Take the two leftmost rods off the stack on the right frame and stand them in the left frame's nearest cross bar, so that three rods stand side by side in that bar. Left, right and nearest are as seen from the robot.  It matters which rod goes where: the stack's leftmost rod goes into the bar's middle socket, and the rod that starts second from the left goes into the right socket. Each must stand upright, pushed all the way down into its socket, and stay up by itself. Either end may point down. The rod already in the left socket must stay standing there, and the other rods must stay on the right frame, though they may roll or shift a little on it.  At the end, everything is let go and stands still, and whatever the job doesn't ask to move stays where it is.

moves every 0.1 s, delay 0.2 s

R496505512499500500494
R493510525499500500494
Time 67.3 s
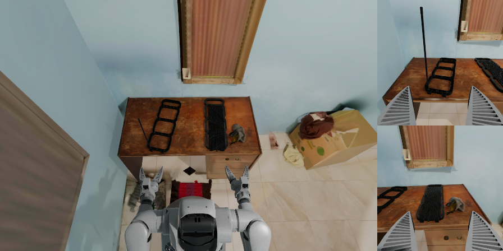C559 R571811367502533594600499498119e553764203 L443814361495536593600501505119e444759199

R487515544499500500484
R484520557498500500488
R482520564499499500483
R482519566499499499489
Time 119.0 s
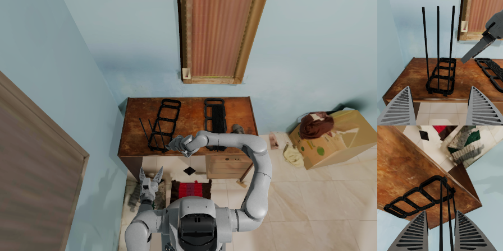C559 R469817406459582540432502427059e582740354 L443814361495536593600501505119e444759199

hold
hold
hold
hold
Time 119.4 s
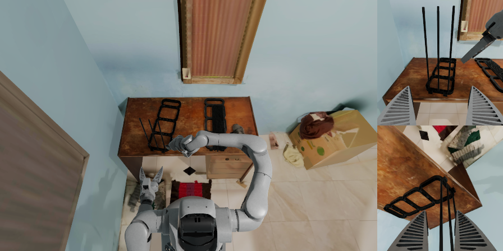C559 R469817406459582540432502427059e582740354 L443814361495536593600501505119e444759199

hold
hold
hold
hold
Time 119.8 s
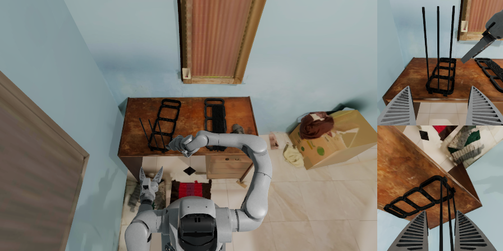C559 R469817406459582540432502427059e582740354 L443814361495536593600501505119e444759199

done
